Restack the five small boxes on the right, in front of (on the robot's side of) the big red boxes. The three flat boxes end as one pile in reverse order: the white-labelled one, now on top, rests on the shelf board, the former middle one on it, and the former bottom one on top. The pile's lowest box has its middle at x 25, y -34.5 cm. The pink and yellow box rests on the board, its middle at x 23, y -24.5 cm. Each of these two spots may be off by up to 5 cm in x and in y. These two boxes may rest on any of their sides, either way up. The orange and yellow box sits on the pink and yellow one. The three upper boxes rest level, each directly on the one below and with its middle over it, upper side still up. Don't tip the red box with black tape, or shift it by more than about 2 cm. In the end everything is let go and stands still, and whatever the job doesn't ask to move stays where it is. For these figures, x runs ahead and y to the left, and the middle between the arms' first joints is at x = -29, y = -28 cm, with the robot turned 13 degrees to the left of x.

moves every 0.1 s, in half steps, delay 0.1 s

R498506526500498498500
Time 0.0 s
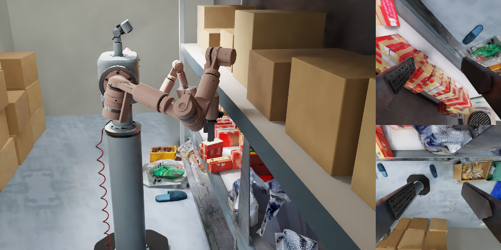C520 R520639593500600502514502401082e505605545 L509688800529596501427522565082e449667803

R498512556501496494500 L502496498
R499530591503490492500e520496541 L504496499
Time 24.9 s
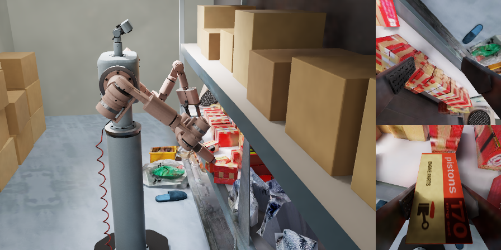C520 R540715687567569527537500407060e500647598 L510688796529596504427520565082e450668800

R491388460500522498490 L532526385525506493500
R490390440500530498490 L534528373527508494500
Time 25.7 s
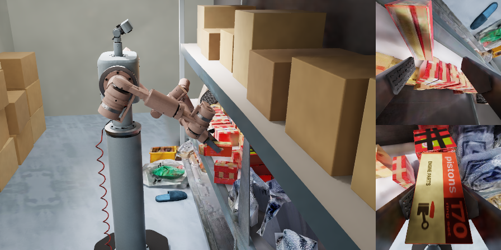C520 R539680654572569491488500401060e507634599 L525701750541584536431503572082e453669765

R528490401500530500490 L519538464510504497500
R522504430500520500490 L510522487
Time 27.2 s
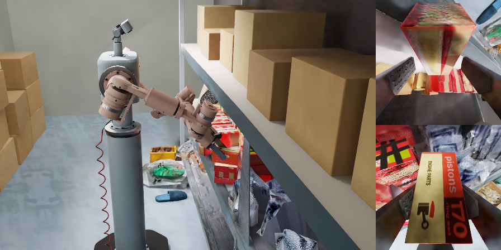C520 R545680635569568476468500405060e509631589 L532713744544581540433500574082e454668763

L503520505
L502512502
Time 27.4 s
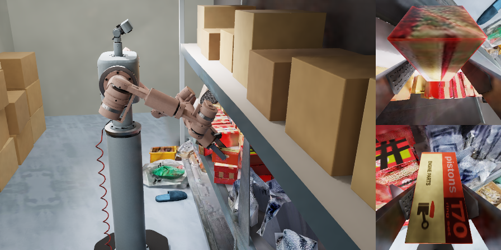C520 R545680635569568476468500405060e509631589 L532716745544581540433500574082e454668764

L500506500498500502460
L500504500498500502460
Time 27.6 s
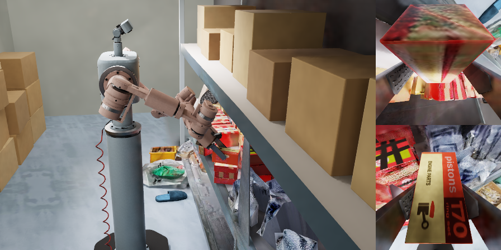C520 R545680635569568476468500405060e509631589 L532717745544581540433500574070e454668764

L500502502500500500460
L500502500500500500460
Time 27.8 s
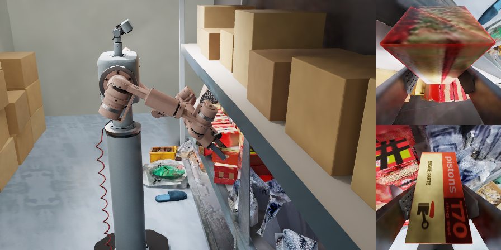C520 R545680635569568476468500405060e509631589 L532717745543581539433500574055e454668765

L500502500500500500460
L500500500500500500460
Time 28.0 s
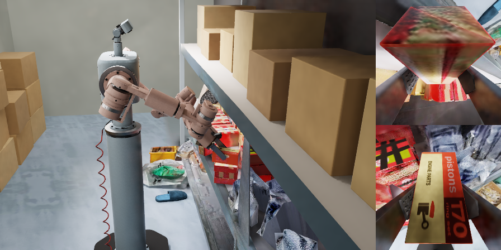C520 R545680635569568476468500405060e509631589 L532717745543581539433500574055e454668765

L494476483500506500490
L487454466500512500490
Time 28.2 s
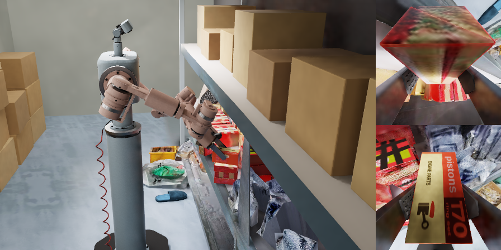C520 R545680635569568476468500405060e509631589 L532717745543581539433500575055e454668764

L482450425500532500490
L477452394500548500490
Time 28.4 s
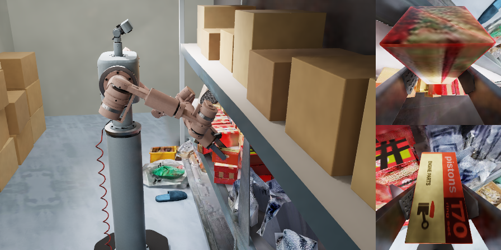C520 R545680635569568476468500405060e509631589 L530712740546581536439499579055e454668764

L476464386498550498490
L478474386498550498490
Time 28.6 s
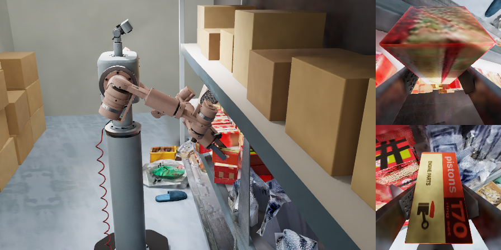C520 R545680635569568476468500405060e509631589 L528708728552581527455499589055e454668762

L487482389498552500490e517488496
L497486391498552500490e524482499
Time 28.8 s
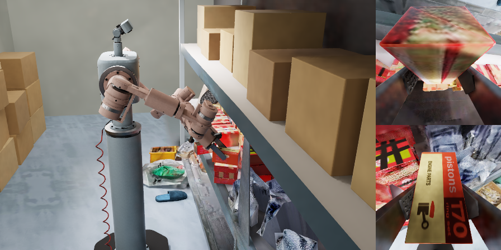C520 R545680635569568476468500405060e509631589 L525706716556581516473499596055e455667761

L514488397500552498490
L524492398500552500490
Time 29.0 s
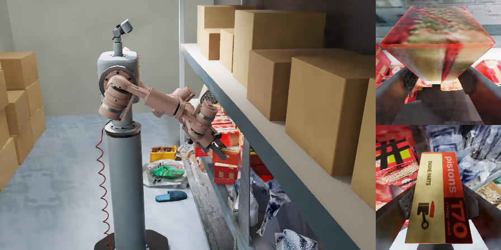C520 R545680635569568476468500405060e509631589 L526704704558581504493500600055e457665761

L540498403500550500490
L552502406498550500490
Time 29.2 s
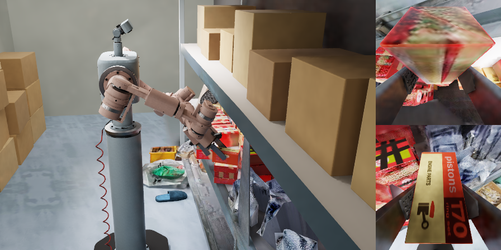C520 R545680635569568476468500405060e509631589 L530704691557581490518500598055e461662760

L560520422498540500490
L565536436498528500490
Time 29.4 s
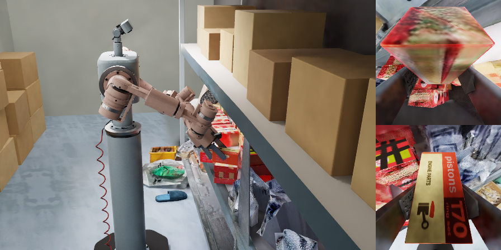C520 R545680635569568476468500405060e509631589 L535705684555581482531500595055e463660760

L550536459500514500490
L533532478
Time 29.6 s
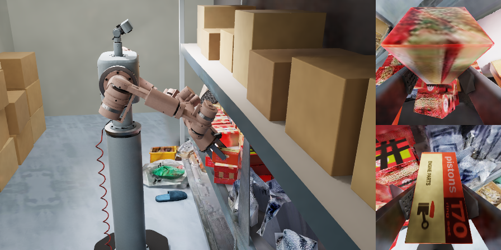C520 R545680635569568476468500405060e509631589 L541710678554581477539500592055e465657758

L516516490
L505502497
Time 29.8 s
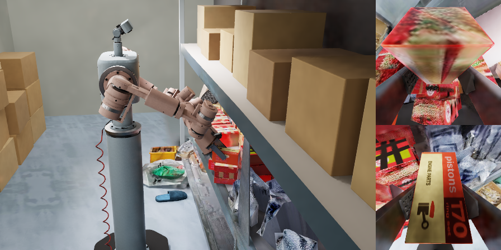C520 R545680635569568476468500405060e509631589 L544712677553581477539500592055e465656756

hold
hold
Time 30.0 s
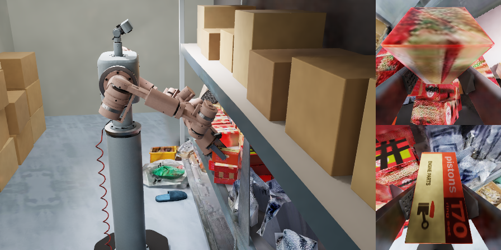C520 R545680635569568476468500405060e509631589 L545713677553581477539500592055e465656755

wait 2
L500512500500502500490
L498524500
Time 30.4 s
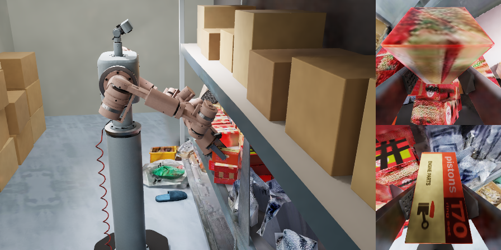C520 R545680635569568476468500405060e509631589 L545713676553581477540500592055e465656755

L498524502
L500520502500502500490
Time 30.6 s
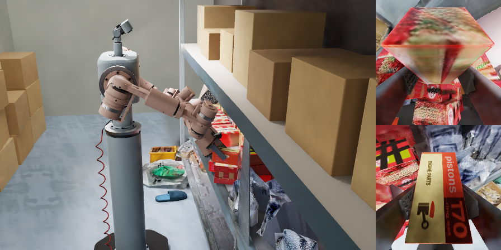C520 R545680635569568476468500405060e509631589 L544715676553581476541500591055e465657755

L500512500
L500508500
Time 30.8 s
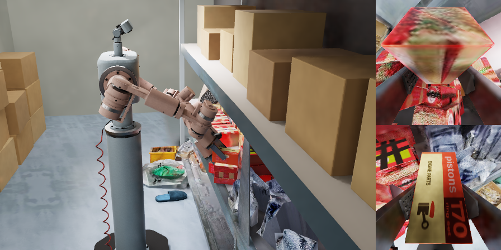C520 R545680635569568476468500405060e509631589 L544717676553581476541500591055e464657756

L500504500500500500518
L500504502500500500518e490508497
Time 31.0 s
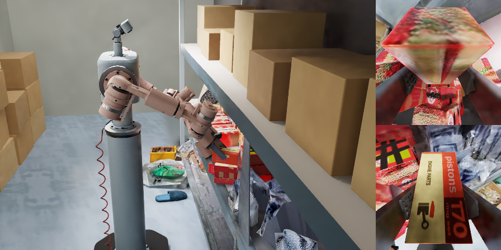C520 R545680635569568476468500405060e509631589 L545717676553581476541500591059e464658756

L500502500500500500510e490508497
hold
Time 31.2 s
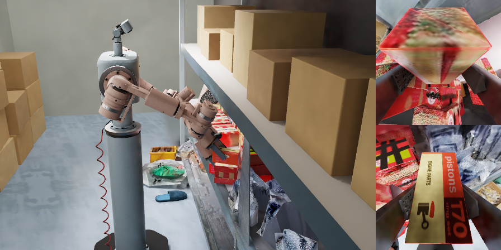C520 R545680635569568476468500405060e509631589 L545717676553581476542500591073e463658755

hold
hold
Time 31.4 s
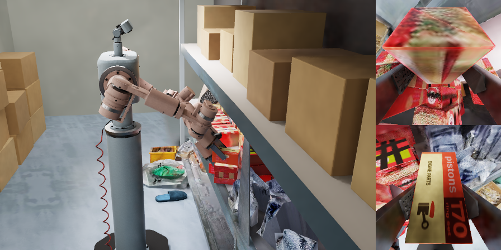C520 R545680635569568476468500405060e509631589 L545717676553581476542500591073e463658755

hold
L482478510
L465456519
R506488517 L450434539497510494500
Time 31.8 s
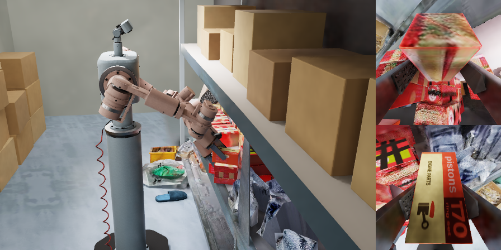C520 R545680635569568476468500405060e510630589 L542714677553581475542500591073e463659758

R511476534500502500490e511468538 L440422556493518489500
R506474572500506500490e507468582 L438444584490522484500
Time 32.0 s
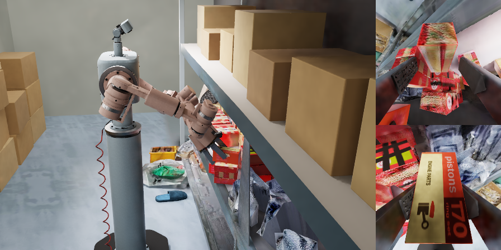C520 R545679637569568476467500406060e510629592 L536706681554579471547500588073e462662765

R499476605498506500490 L439464601488524482500
R489500620500504500490 L445494607492518487500
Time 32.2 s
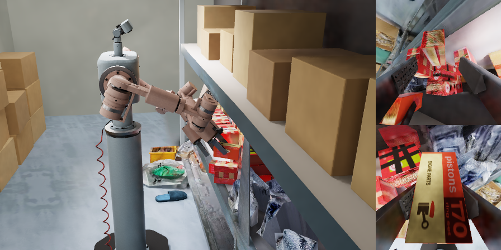C520 R546676645568568474465499406060e510626601 L529700689556574462555501584073e458667779

R485520619500506500490 L453516606491512489500
R482542613 L464522584495508493500
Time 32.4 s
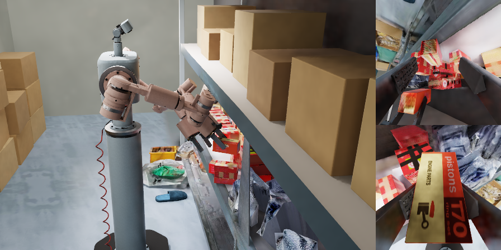C520 R546676657568568472462500407060e507626613 L523699699557569456560501580073e452670794

R479558606500504500490 L475522563497504495500
R486572571 L490512531e458512528
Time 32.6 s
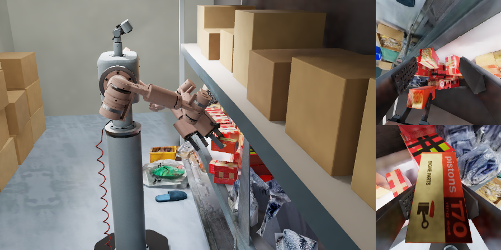C520 R545681668568568471460500408060e502628624 L520702707558567453563501578073e445671805

R490582541 L496506512e476512499
R496568516
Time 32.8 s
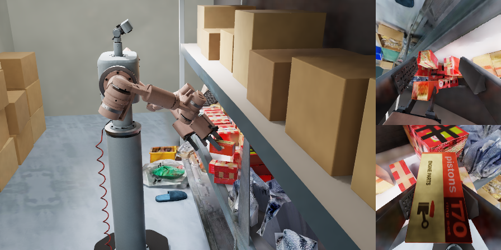C520 R544691675567568470460500409060e497632631 L519703709558566452563501578073e441672807

R497550504
R498526500
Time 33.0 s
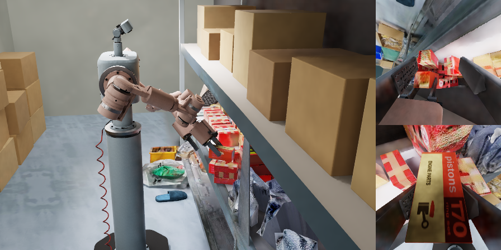C520 R543696676567568470460499408060e495634632 L519703709558566452563501578073e441673807

R498508500e492512499
hold
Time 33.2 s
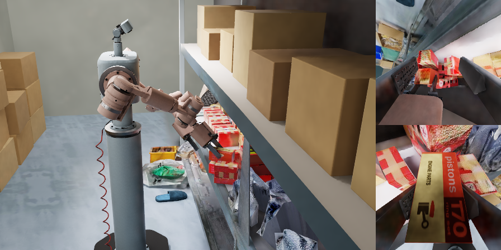C520 R544698676568568470460500408060e494635632 L519703709558566452563501578073e441673807

hold
hold
